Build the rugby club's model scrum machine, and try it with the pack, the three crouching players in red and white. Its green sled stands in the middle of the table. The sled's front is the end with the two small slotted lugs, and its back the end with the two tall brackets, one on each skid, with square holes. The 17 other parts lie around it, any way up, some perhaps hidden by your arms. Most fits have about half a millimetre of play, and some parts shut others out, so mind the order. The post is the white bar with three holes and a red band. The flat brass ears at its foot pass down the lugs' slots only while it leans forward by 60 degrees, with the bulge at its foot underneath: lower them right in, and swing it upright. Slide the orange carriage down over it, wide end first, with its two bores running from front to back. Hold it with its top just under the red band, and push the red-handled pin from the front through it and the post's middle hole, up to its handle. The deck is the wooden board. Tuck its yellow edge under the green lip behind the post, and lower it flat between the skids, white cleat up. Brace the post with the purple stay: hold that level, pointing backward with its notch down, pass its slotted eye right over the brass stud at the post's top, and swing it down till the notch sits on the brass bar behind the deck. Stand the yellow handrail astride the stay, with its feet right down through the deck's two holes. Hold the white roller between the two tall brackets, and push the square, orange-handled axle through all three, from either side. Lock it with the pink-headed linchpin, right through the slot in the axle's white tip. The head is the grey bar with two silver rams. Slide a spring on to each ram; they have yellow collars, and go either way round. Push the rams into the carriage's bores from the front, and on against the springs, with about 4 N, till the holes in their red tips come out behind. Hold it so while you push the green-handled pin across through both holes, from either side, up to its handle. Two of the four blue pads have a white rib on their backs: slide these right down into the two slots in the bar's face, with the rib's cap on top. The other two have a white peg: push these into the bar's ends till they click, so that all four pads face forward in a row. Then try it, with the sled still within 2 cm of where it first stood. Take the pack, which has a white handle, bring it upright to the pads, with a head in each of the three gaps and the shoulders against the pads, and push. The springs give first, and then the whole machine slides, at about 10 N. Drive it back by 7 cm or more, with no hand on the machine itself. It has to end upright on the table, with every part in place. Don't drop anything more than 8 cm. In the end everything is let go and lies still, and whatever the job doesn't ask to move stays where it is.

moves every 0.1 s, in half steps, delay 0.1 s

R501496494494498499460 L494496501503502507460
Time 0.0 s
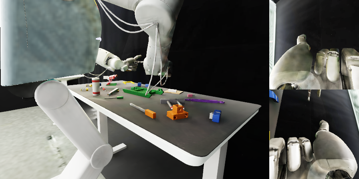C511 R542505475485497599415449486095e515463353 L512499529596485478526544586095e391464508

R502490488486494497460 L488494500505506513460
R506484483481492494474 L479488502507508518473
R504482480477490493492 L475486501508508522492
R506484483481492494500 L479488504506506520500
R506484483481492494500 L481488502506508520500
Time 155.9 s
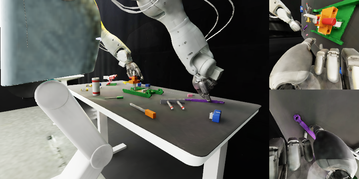C511 R593548420551585486469503405022e516444384 L508527496528549418524580556023e422435502

hold
hold
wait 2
R500502500502500500494
R500502500500500500494
R498502500
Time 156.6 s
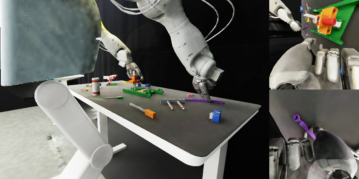C511 R593549420551585486469503405015e516445384 L508527496528549418524580556023e422435502

R498502500
R500502500
R502504500
hold
R500500500
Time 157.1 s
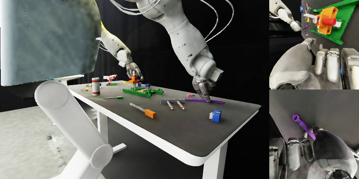C511 R593549421551585486469503405015e516446384 L508527496528549418524580556023e422435502

hold
hold
hold
R500500500500500500486
R500500500500500500486
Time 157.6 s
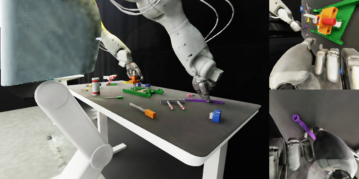C511 R593549421551585486469503405009e516446384 L508527496528549418524580556023e422435502

R502500500500500500494
R500500500500500500494
R500500500500500500494
hold
hold
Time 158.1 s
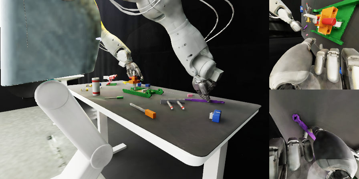C511 R593549421551585486469503405009e516445384 L508527496528549418524580556023e421434502

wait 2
R496478501 L495482503
R493456503 L493464505
R489446514505504505494 L481458521506494489500
R477450520510508512494 L469458532510488480500
R483468515512508513494 L467474530510492482500
R490486508510508512494 L474492519507496485500
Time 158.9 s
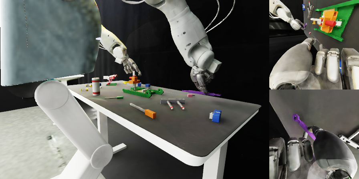C511 R589539424544589489465506407009e517434383 L502518501537550422529574561023e413427506

R491492506510508512494 L476500515505496487500
R492490507510508512494 L476500515502496488500
R495494505506506509494 L481500510502498492500
R490492508510508512494 L480504510504498491500
R483490511515512517494 L478508510504498489500
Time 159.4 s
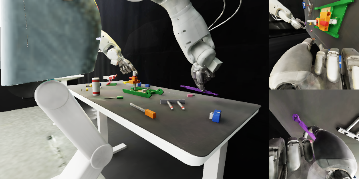C511 R586537425533594494457509410009e518432379 L496518504544548425535568564023e407426509

R488492510511510515494 L480508508502498492500
R487492512513512517494 L491504504
R483490515516516522494
R488494508511510515494
R488494510511510515494
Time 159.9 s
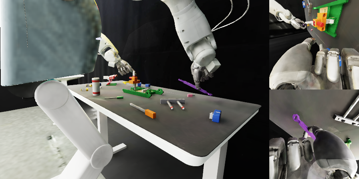C511 R582535428518598502447511416009e519432375 L494520505547547425537566565023e404426511

R481492514514514521494
R486494509511510517494
R488494510511510515494
R483494513514514519494
R486496509511512515494
